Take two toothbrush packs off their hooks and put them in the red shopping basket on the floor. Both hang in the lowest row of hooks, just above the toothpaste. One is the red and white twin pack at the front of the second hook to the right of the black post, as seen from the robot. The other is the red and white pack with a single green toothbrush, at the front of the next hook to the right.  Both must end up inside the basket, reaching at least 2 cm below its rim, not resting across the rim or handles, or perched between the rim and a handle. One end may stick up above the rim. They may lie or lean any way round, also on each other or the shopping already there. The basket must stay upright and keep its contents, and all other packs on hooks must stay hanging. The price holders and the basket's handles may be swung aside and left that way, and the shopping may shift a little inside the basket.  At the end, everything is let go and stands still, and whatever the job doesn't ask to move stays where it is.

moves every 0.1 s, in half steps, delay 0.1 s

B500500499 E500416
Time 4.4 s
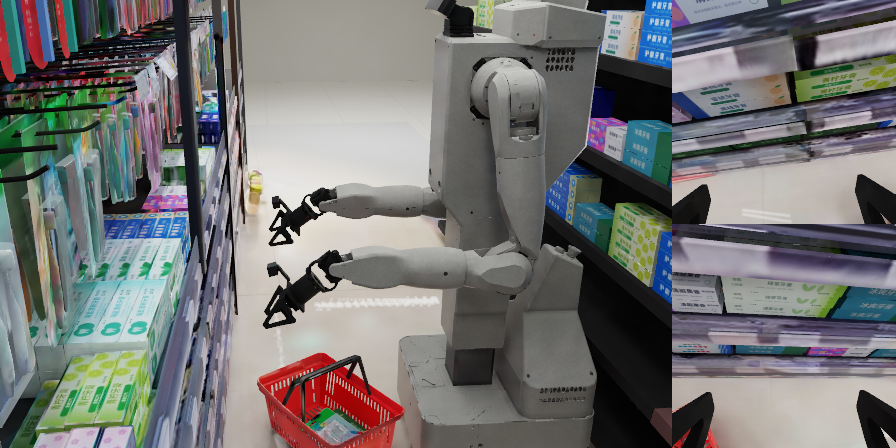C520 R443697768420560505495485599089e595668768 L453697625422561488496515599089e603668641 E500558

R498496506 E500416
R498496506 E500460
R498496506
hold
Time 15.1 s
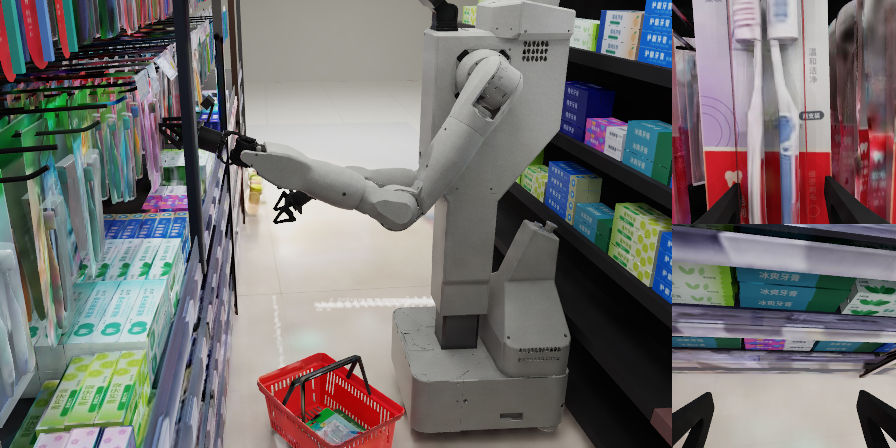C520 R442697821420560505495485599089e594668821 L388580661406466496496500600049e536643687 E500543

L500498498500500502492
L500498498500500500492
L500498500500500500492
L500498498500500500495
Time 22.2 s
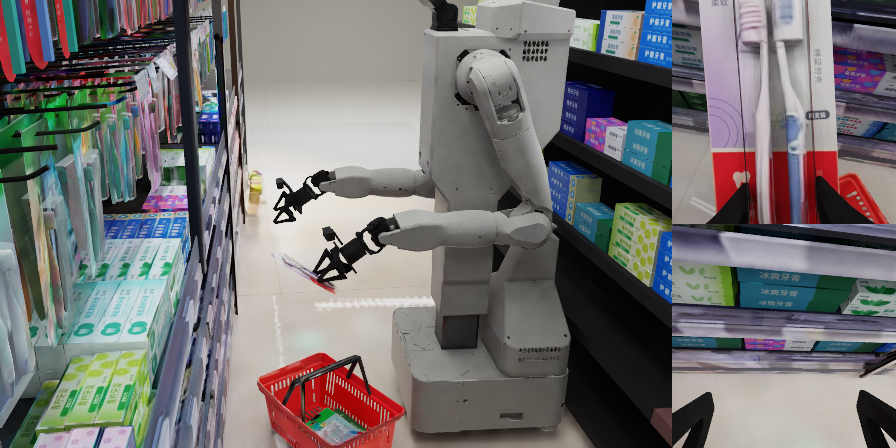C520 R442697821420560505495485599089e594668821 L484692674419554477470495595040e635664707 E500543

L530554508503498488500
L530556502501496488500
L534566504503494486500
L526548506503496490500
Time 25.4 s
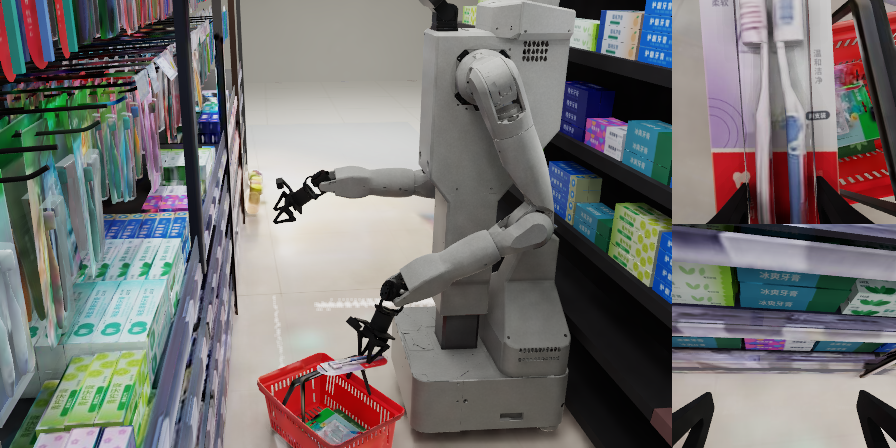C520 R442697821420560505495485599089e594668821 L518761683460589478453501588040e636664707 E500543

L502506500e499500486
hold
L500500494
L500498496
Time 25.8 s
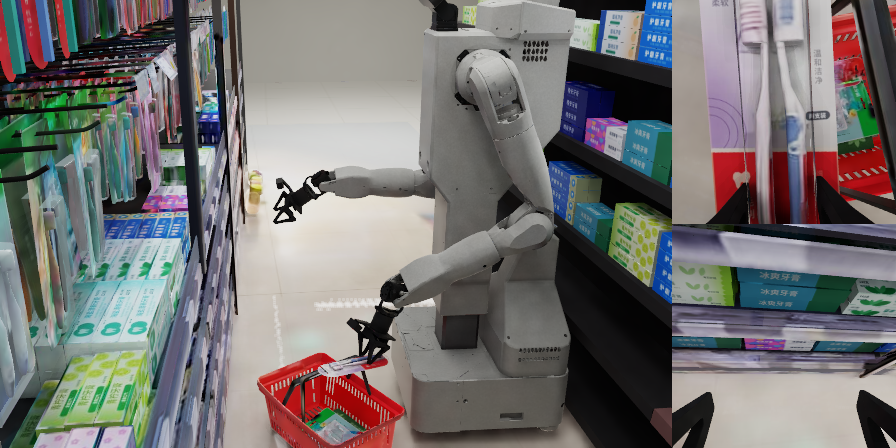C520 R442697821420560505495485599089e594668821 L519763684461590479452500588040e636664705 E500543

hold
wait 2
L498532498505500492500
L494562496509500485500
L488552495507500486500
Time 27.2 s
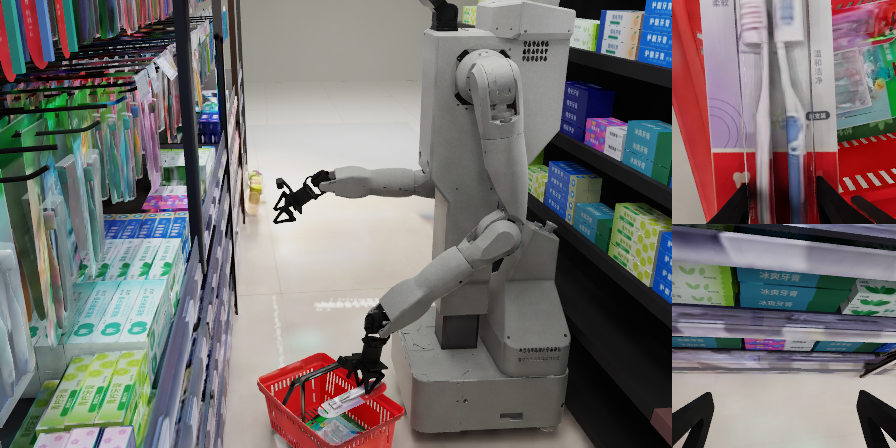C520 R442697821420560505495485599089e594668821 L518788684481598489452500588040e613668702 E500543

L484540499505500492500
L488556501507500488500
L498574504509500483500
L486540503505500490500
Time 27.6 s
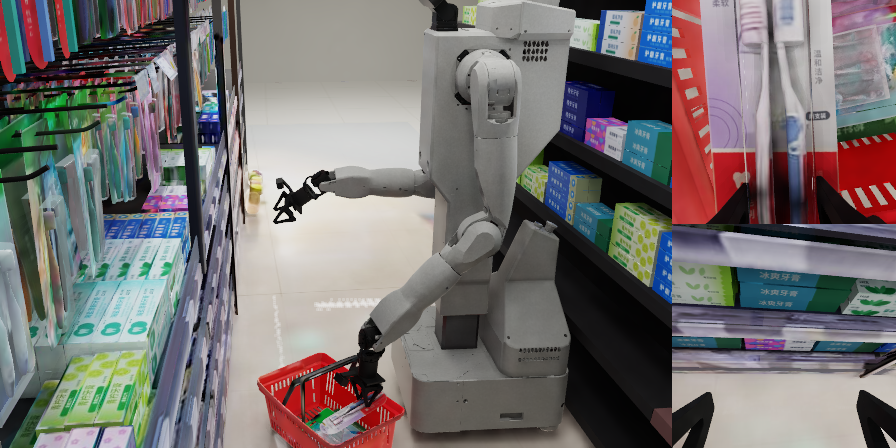C520 R442697821420560505495485599089e594668821 L519802685492600495452500588040e597668700 E500543

L482532499505500492500
L484538503505500492500
L496542504505500490500
L490526501502500494500e363460505
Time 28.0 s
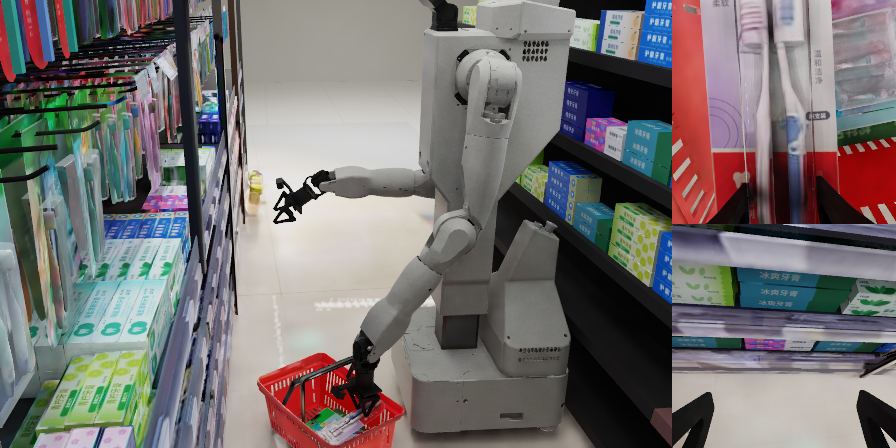C520 R442697821420560505495485599089e594669821 L518810685498600499452500588040e579666699 E500543

L486520505504500494500e402480504
L485520511504500494500e444502502
L485522515504500496500
R500508500 L499522508
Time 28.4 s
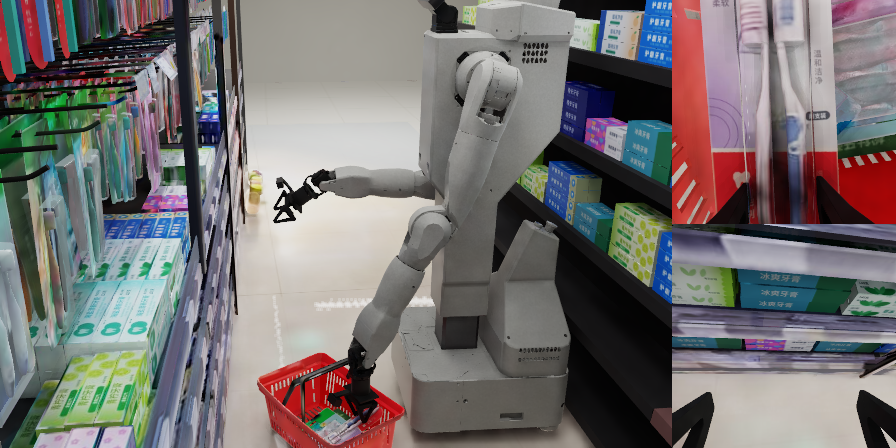C520 R442696821420560505495484599089e594670821 L515813683501600499453501588040e563662699 E500543

R502508500 L506520506502500496500
R500504500 L508520507504500496500e472508500
R500504502 L504522506504500496500e472510500
R500506502 L494518504502500496500
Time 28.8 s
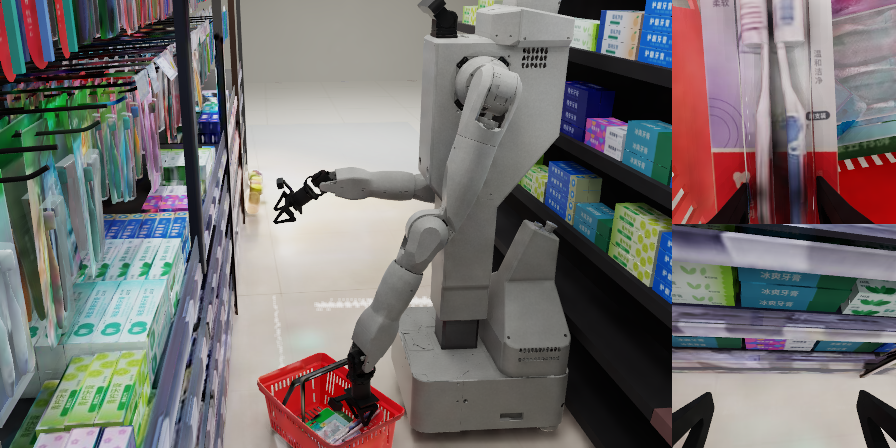C520 R443697821420560505495484599089e594673821 L517816684503600501452501588040e561665699 E500543

R500506502 L488512505
R500504502 L494508506
L502506506
L502504506500502498516
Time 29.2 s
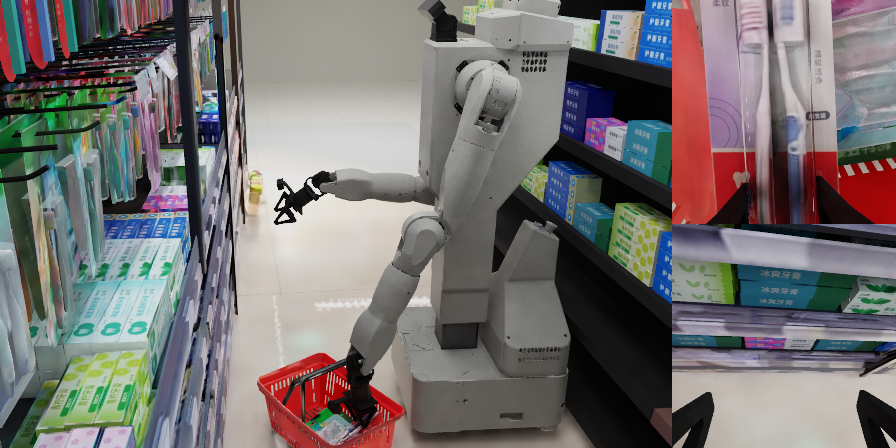C520 R443698821420560505495484599089e594676821 L517819684504600501452501588040e559666699 E500543

L502504506500502498516
L500504506500500498510
L500504506
L500504506
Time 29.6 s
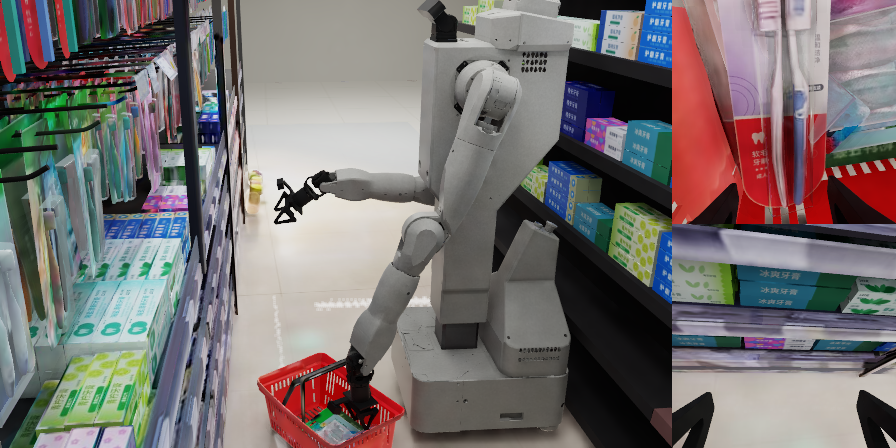C520 R443697821420560506495484599089e594676821 L517819684504600501452501588055e559666699 E500543

L500502506
L500502506
L500502506
L500502506
L500502506
L500502504
hold
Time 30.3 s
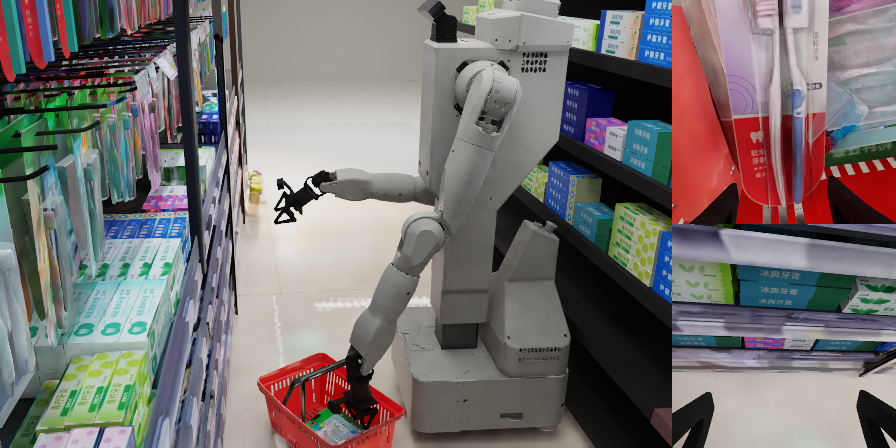C520 R443697821420560505495484599089e594676821 L517819684505600501452501588055e559667699 E500543

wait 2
Le506504498
Le520510499
L498500500500500502500e540518499
L496498500500500504500e564528498
L502496500e576530499
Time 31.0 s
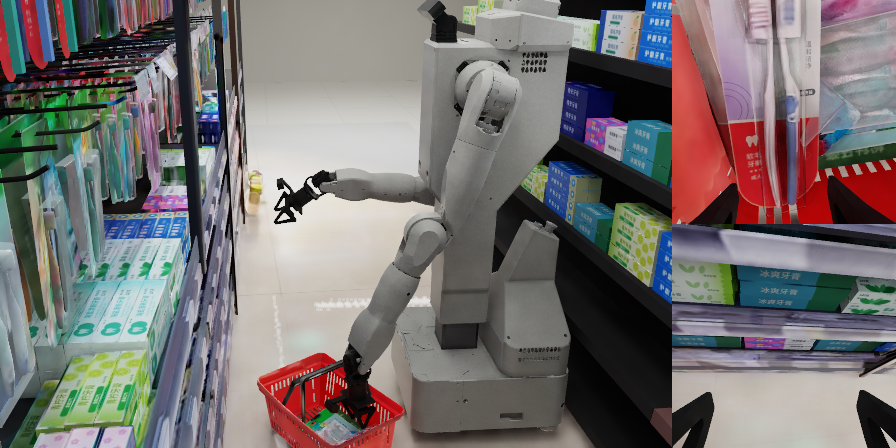C520 R443697821420560505495484599089e594676821 L513817684503600501452500588055e562668699 E500543

L522496499498500500500e574528501
L518492493498500502500e576526501
L512488497498502504500e568520500
L512488495e556516500
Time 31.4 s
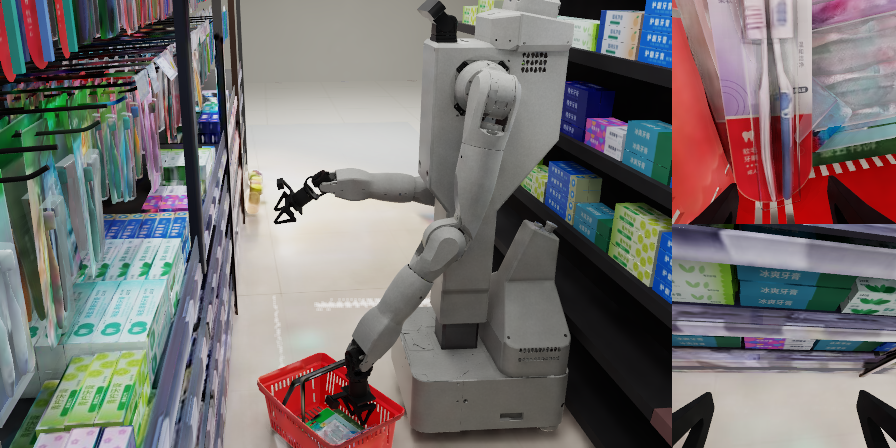C520 R443697821420560505495484599089e594676821 L515816686502600501452500588055e575673700 E500543

L508492497e536510500
L508500499e518506501
L504502498
hold
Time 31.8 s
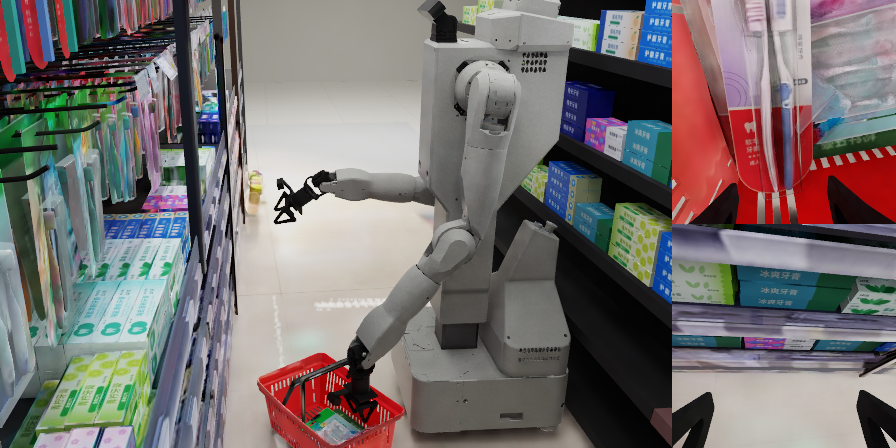C520 R443697821420560505495484599089e594676821 L516814686501600500453500588055e581674700 E500543

hold
hold
hold
L502476496497500508500
L502448496493500514500
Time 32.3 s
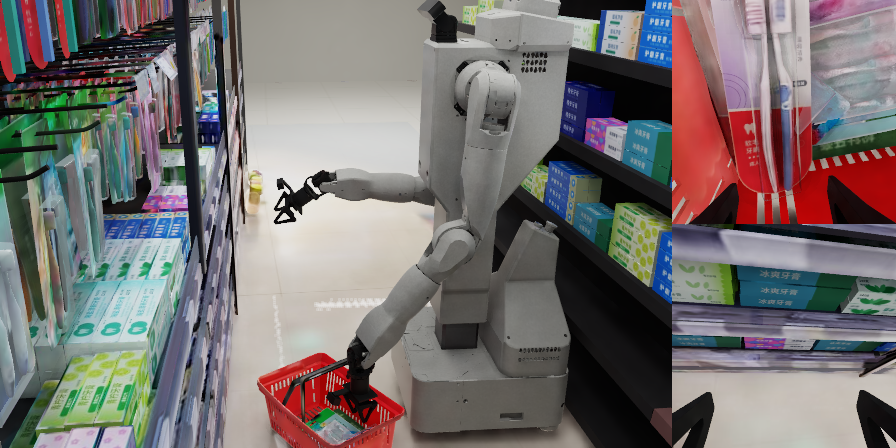C520 R443697821420560505495484599089e594676821 L515813686500600500453500588055e583674700 E500543

L512416497489500521500e654518510
L526396498486500523500e672510511
L524374498486498529500e676500510
L524356494484498533500e676490510
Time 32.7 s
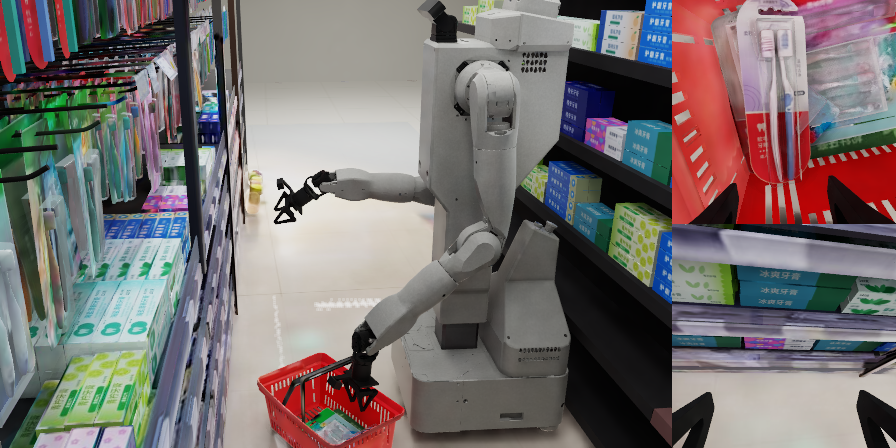C520 R443697821420560505495484599089e594676821 L514800684489599493453501588055e602676701 E500543

L518340493482500535500e670482507
L518330493482500537500e664474503
L514328493482500537500e650470502
L513328493482500537500e632468499
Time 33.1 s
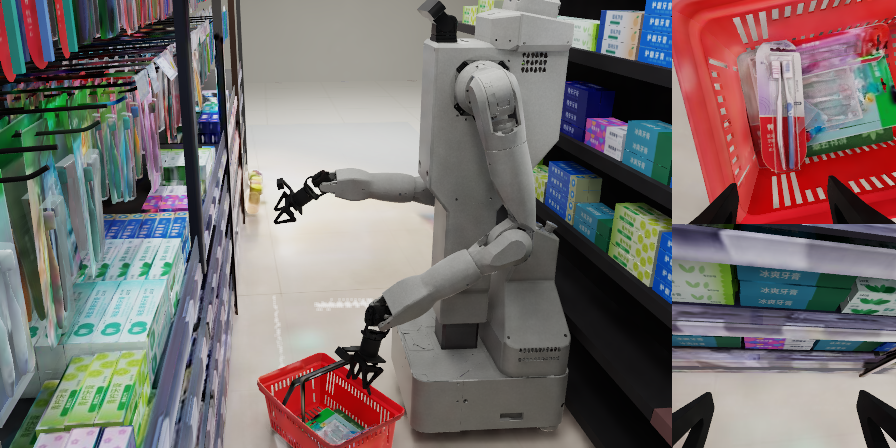C520 R443697821420560505495484599089e594676821 L515779683473595485453501588055e624674702 E500543

L493338491484500531500e596474496
L474356496488502525500e559482494
L454380503490504523500
L440392504492506524500
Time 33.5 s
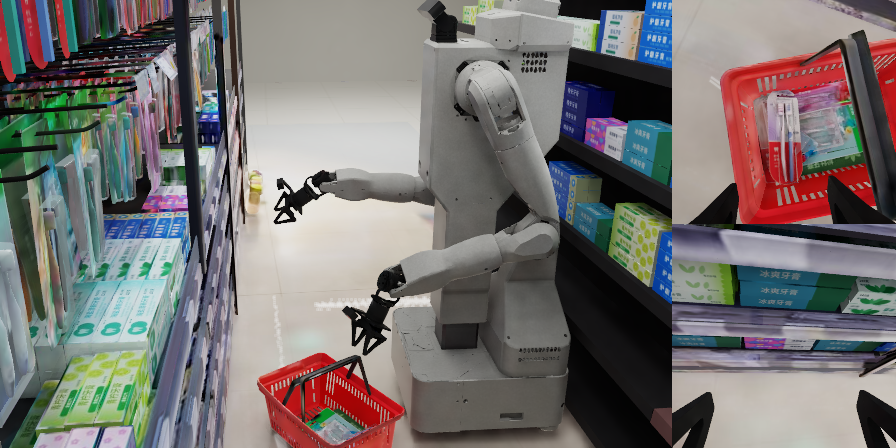C520 R443697821420560505495484599089e594676821 L512749681455586476452500588055e640670702 E500543

L441398508493508522500
L439398506493508522500
L437396506492508524500
L433396506492508524500e482506465
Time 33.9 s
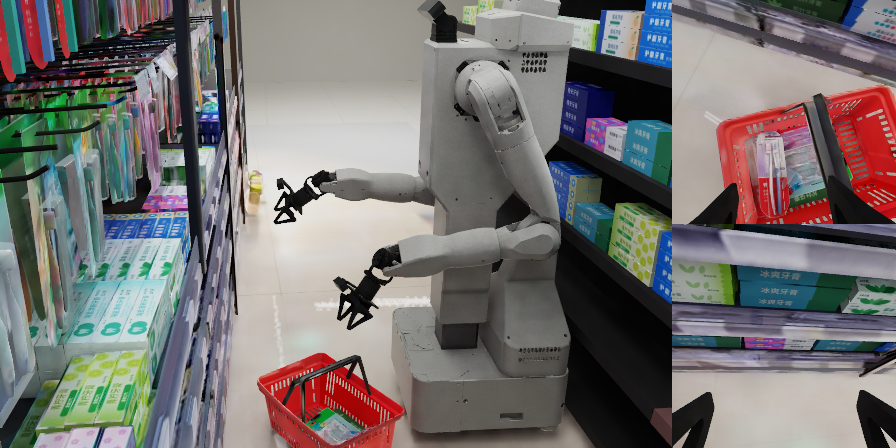C520 R443697821420560505495484599089e594676821 L501729683442578475457497590055e640670699 E500543

L433394508492508524495e479506460
L434394504490510525495
L433392506492508526500
L435396506492508524500
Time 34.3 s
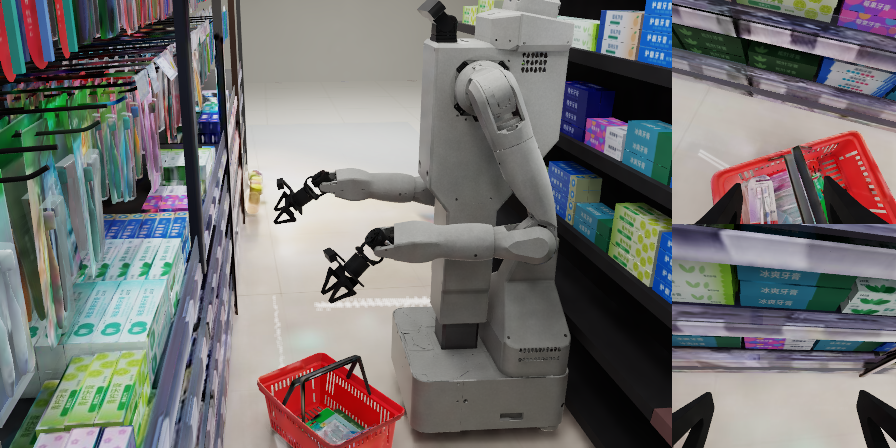C520 R443697821420560505495484599089e594676821 L489709684430566474463496593050e635671693 E500543

L433392510492510524500
L433392512492510524500
L435392506492508524500
L435392508492508524500
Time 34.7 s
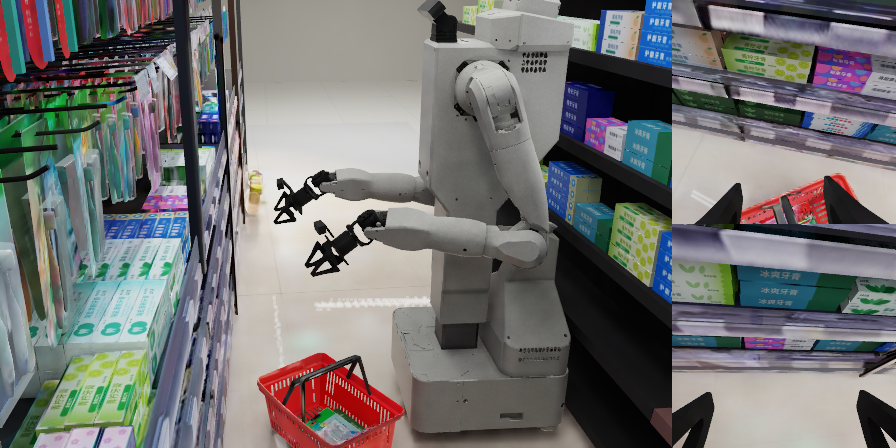C520 R443697821420560505495484599089e594676821 L476688685419553475469496595050e628673689 E500543

L435392512492510526496
L435390510492510526500
L435390506492508524500
L433390508492508524500
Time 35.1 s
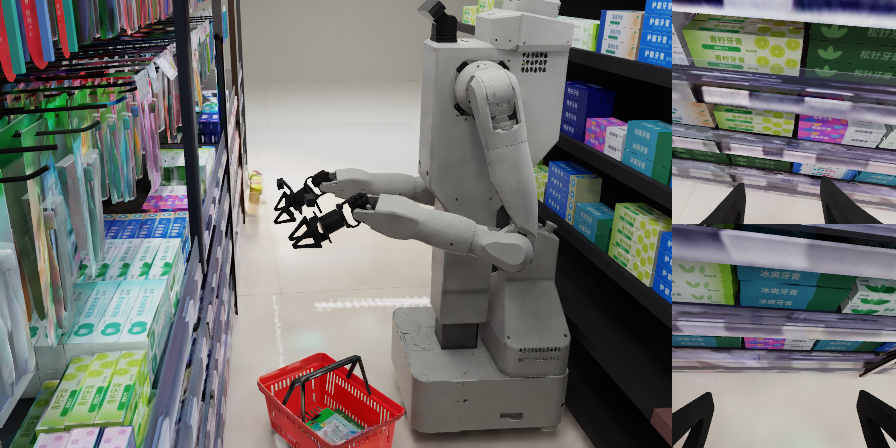C520 R443697821420560505495484599089e594676821 L466670687411541478474496597046e619674685 E500543

L433390510492510526500e426500467
L435390508492508526500e424496467
L436390502492506526496
L436388504492506526500
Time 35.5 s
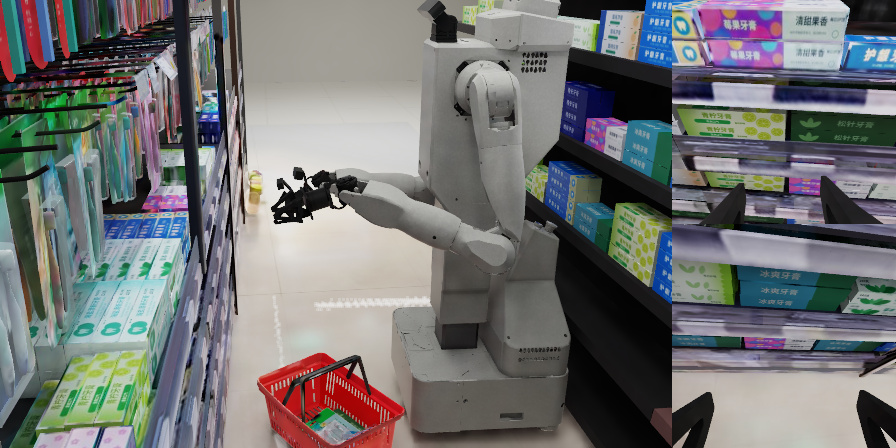C520 R443697821420560505495484599089e594676821 L452646689404523482481498598045e603673679 E500543

L436390504494506526500
L436394502494506526500
L434394500494504526500
L434392498494502526500
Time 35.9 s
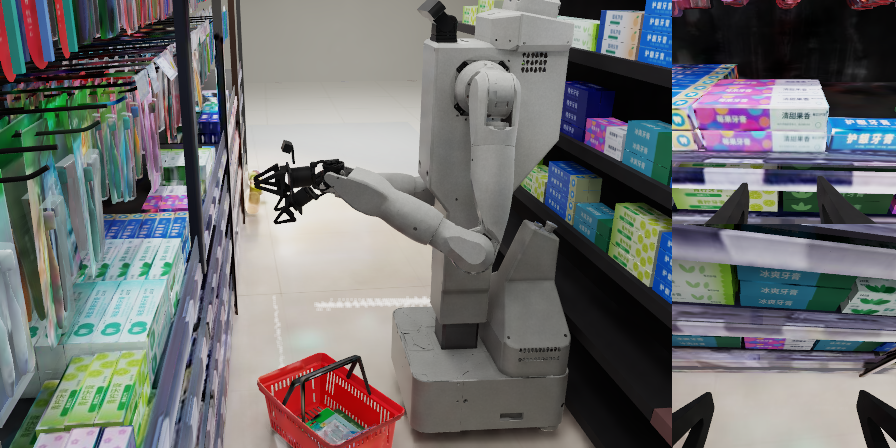C520 R443697821420560505495484599089e594676821 L440624689401505485485498599042e588671675 E500543

L434390496494502528500
L436392496494502528500
L436394492496500528500
L436392492496500528500
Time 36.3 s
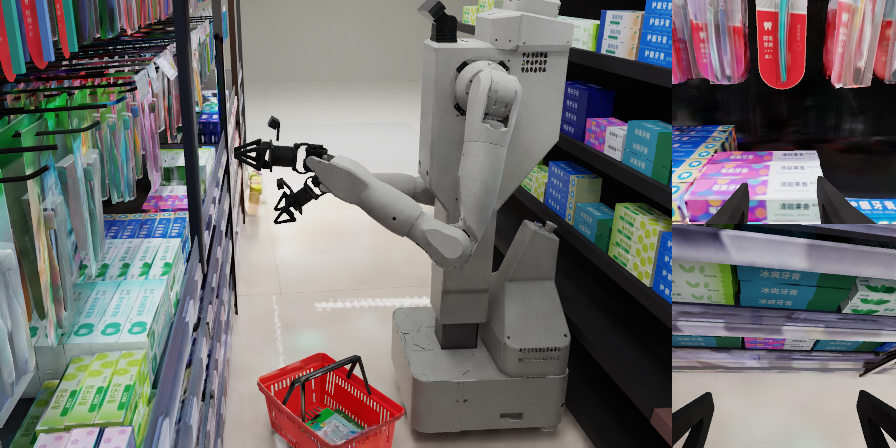C520 R443697821420560505495484599089e594676821 L428604688402487486486499599042e572667674 E500543

L438396494496500526500
L442400494496500526500
L454424495497500520500
L466444498497502514500
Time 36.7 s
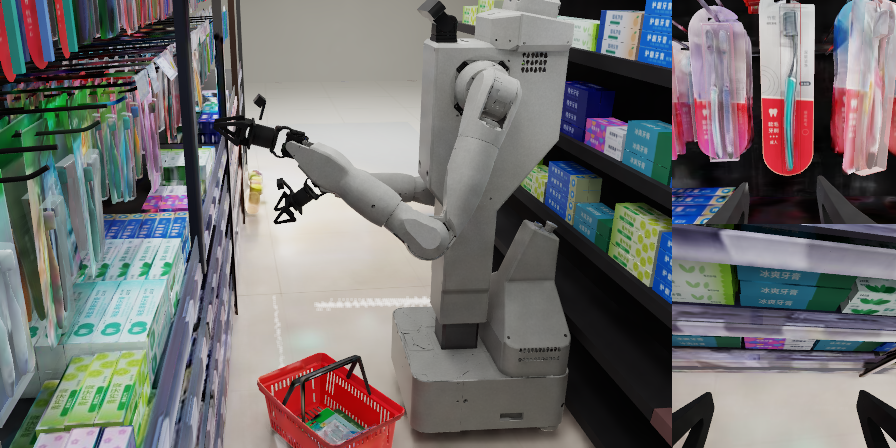C520 R443697821420560505495484599089e594676821 L417584686406469486485500599042e557661673 E500543

L482472501499502508500
L492496501
L498504504
L500506504
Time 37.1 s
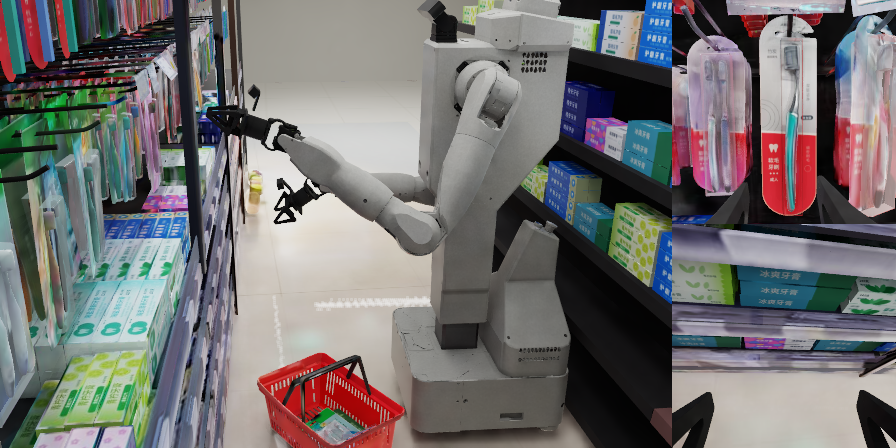C520 R443697821420560505495484599089e594676821 L413578686407465487486500599042e551658673 E500543

L500504502
L500504502
L498504502
L498504502
L500504502
L500504502
L500504502
L500504502
L500504502
L478506503
L458506503500498498500
L436506504
L434494504
L452492501
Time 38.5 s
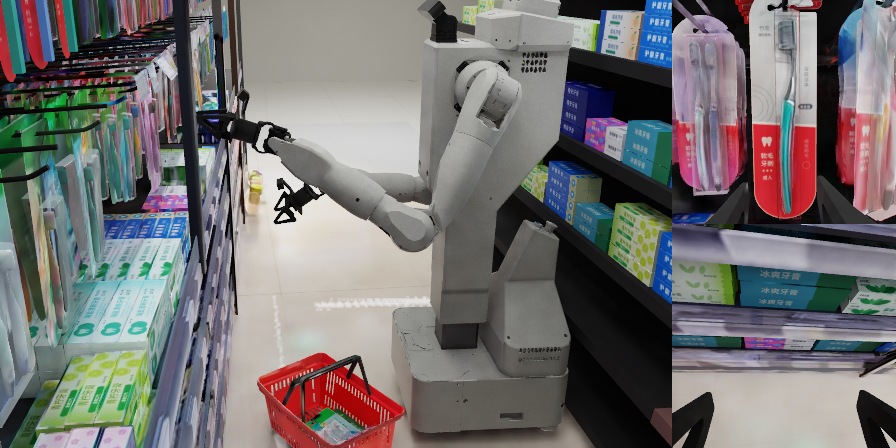C520 R443697821420560505495484599089e594676821 L405580686407466486485500599042e547656675 E500543

L460496499
L462500499498498500500
L464502502
L472496500
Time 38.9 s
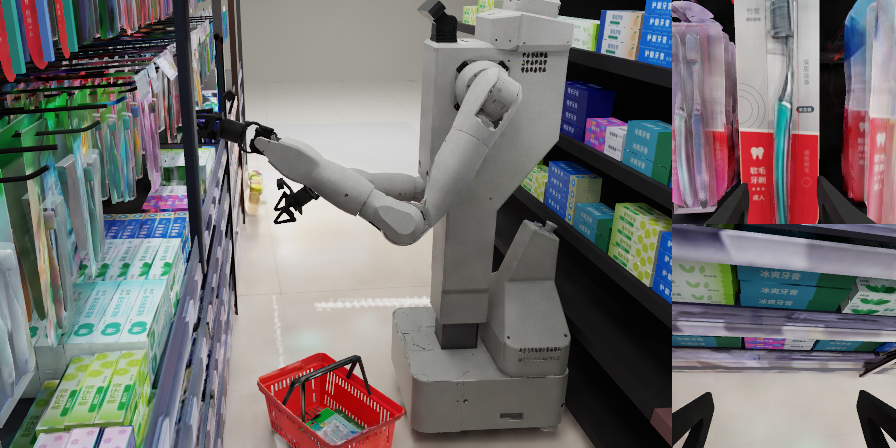C520 R443697821420560505495484599089e594676821 L397581686407466485484500599042e541652677 E500543

L478496499
L480496499
L482498499
L484498499
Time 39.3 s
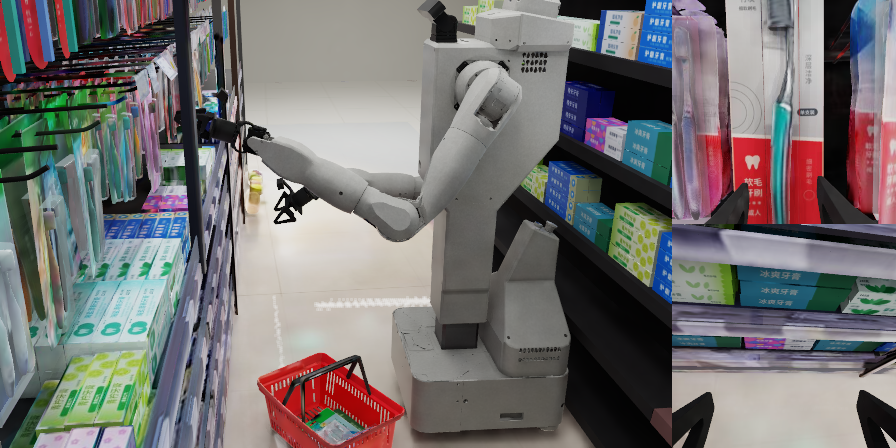C520 R443697821420560505495484599089e594676821 L392580685407466485484500599042e538650678 E500543

L484498499
L484498499
L488498501
L494498502500500500495
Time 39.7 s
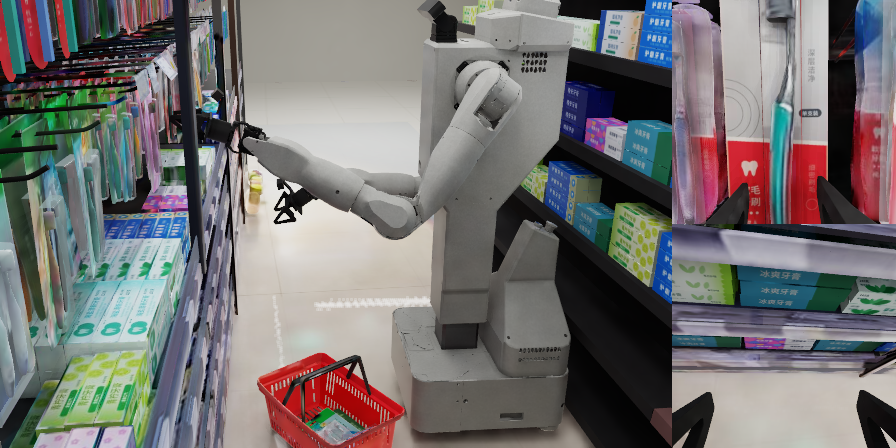C520 R443697821420560505495484599089e594676821 L390580685407466485484500599042e536649679 E500543

L498498502500500500495
L500500502500500500492
L500500502500500500492
L500498502500500502492
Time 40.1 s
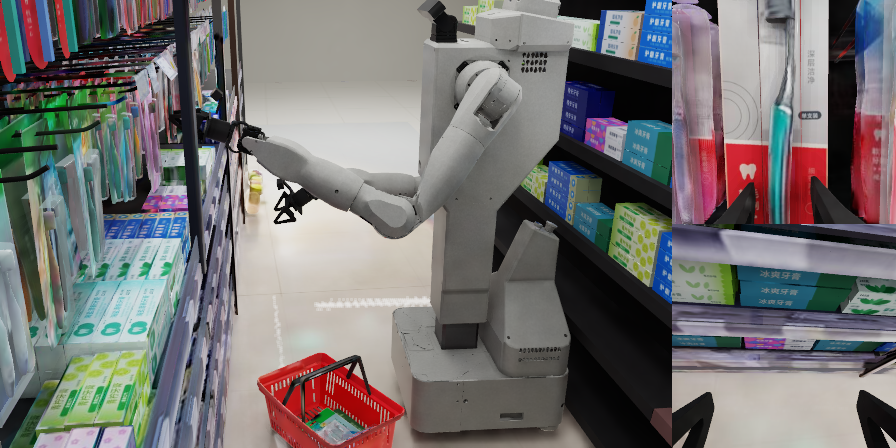C520 R443697821420560505495484599089e594676821 L389580685407466485484500599032e536648679 E500543

L500500502500500500492
L498500502500500500492
L498500500500500500492
L500500500500502500492
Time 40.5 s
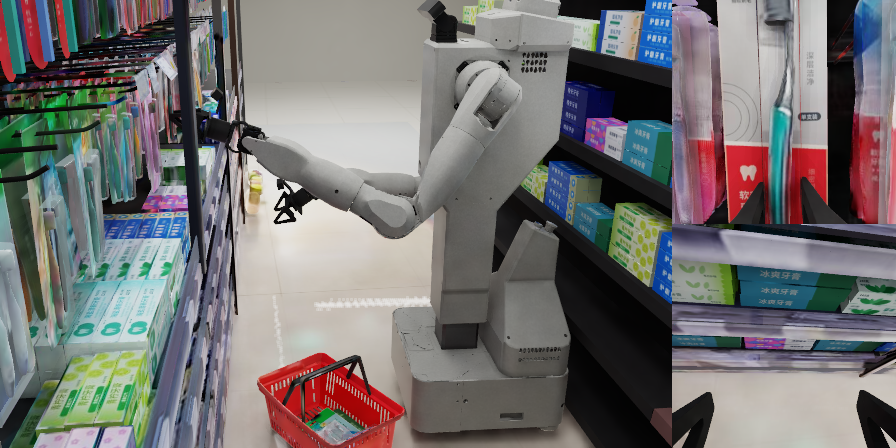C520 R443697821420560505495484599089e594676821 L389580685407466485484500599022e536648679 E500543

L498500500500500500495
L498500500500500500495
L498500500500500500506
L498502498
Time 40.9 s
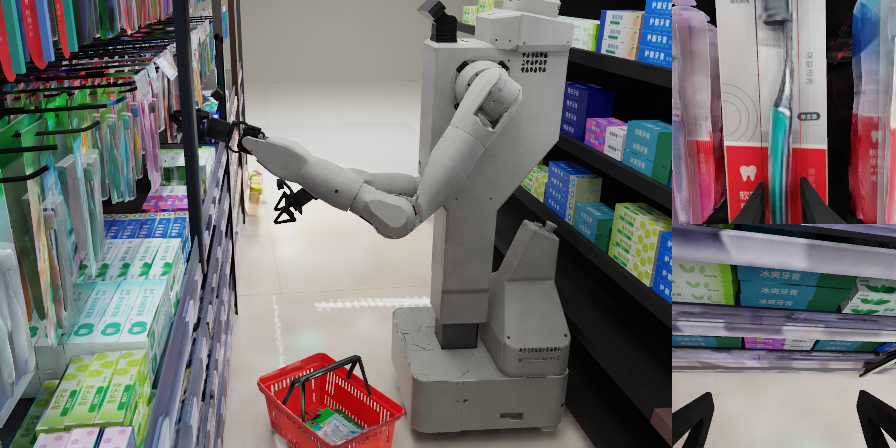C520 R443697821420560505495484599089e594676821 L389580686407466485484500599021e536648679 E500543

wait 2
L512498501
L522496501
L530494504
L532494504
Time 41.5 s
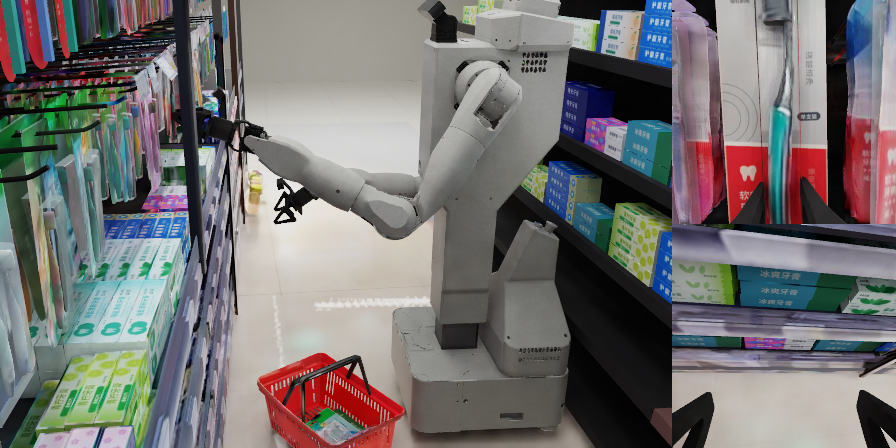C520 R443697821420560505495484599089e594676821 L391579687407465486485500599021e537649679 E500543

L532492504
L532490502
L532492502
L532494504
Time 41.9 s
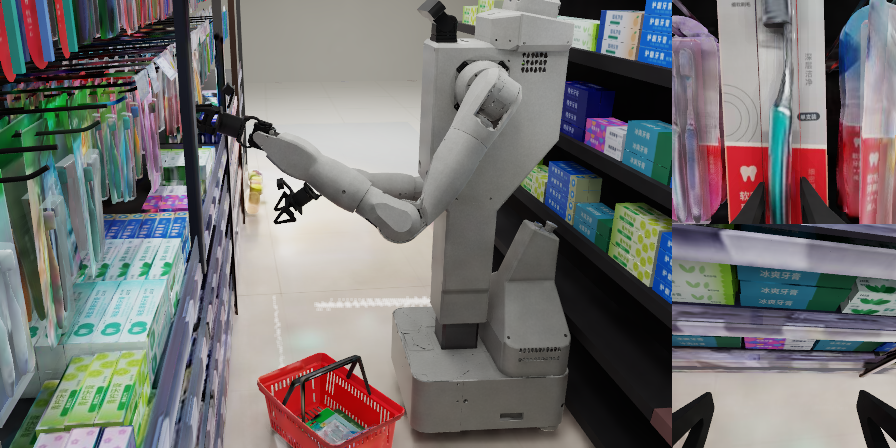C520 R443697821420560505495484599089e594676821 L397576688407465485485500599021e540651678 E500543

L532504504
L534508502
L550520501
L564530504
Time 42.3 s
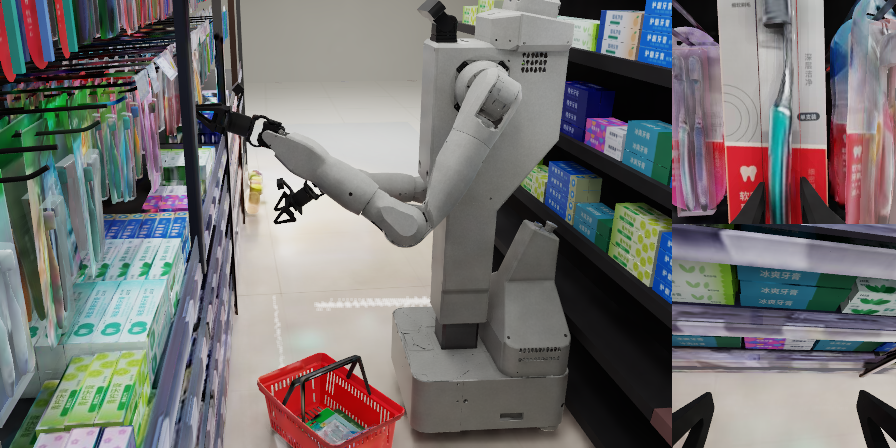C520 R443697821420560505495484599089e594676821 L404577689407465486485500599021e544654678 E500543

L548528503
L544536505500500496500
L552536505500500494500
L558536506500500494500
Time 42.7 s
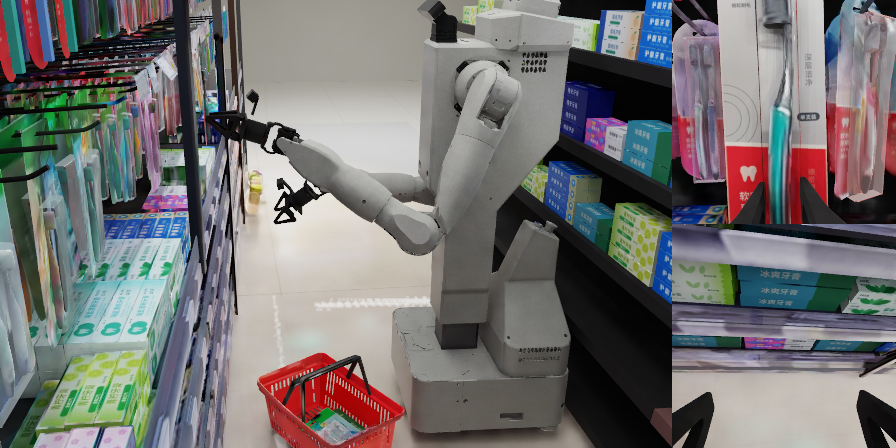C520 R443697821420560505495484599089e594676821 L414582690407467486485500599021e553660676 E500543

L554552508501500488500
L552556507503500484500
L556556508503502484500
L538538507503502490500
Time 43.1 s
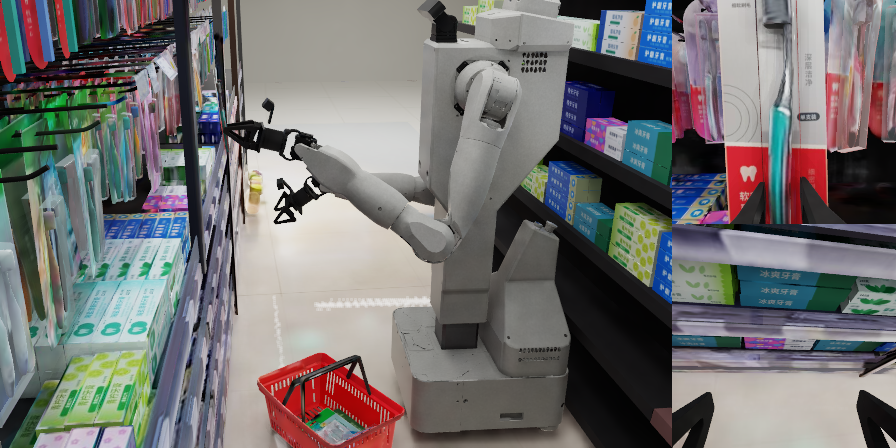C520 R443697821420560505495484599089e594676821 L423590691405473485484500599021e563664676 E500543

L538540505501500490500
L546544505501500488500
L556552508503500486500
L538544505503500488500
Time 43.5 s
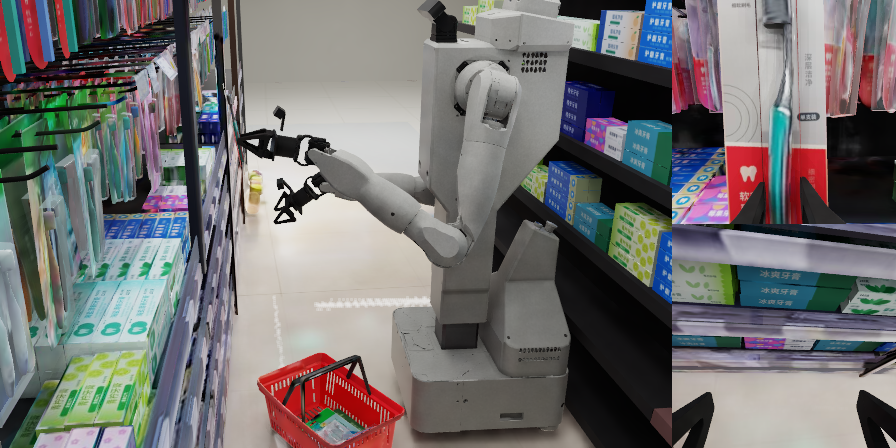C520 R443697821420560505495484599089e594676821 L431598693403481486485500599021e572668675 E500543

L534546504503500488500
L542546503503500486500
L552556503503500484500
L536548504501500488500
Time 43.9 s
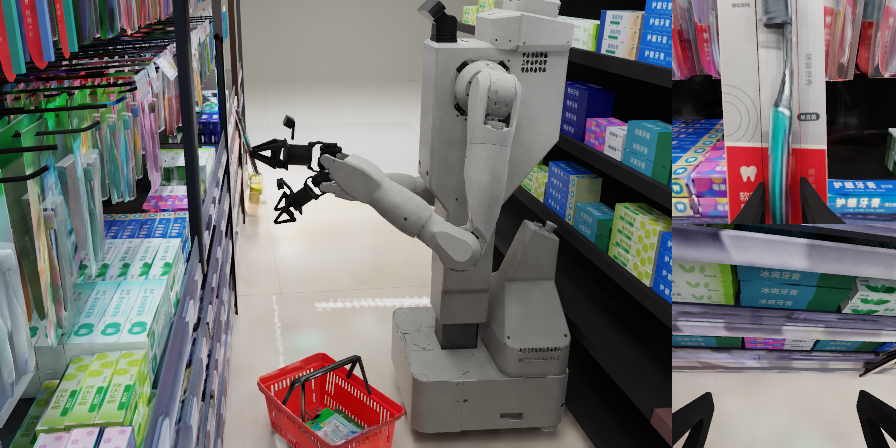C520 R443697821420560505495484599089e594676821 L440608694402491485485500599021e582670676 E500543

L532548502501500490500
L538550499503500488500
L546560497503500484500
L532550500501500488500
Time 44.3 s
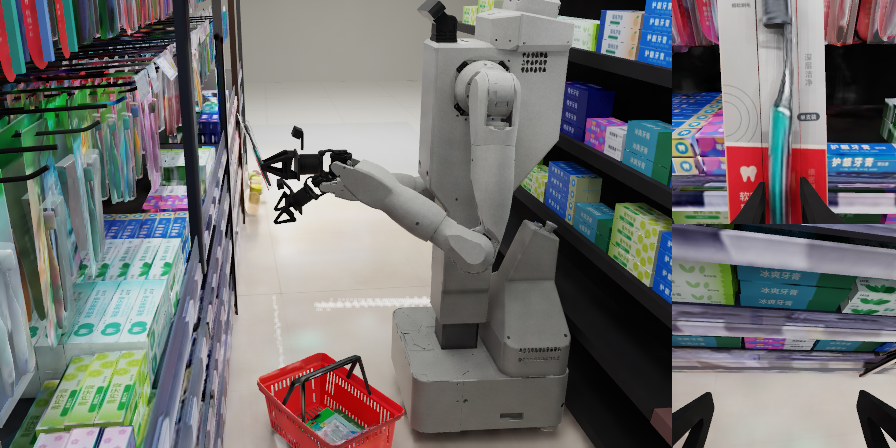C520 R443697821420560505495484599089e594676821 L446616694401498485485500599021e590672676 E500543

L530548498501500490500
L534552494503500488500
L543564493503498484500e560506508
L530552496501500488500
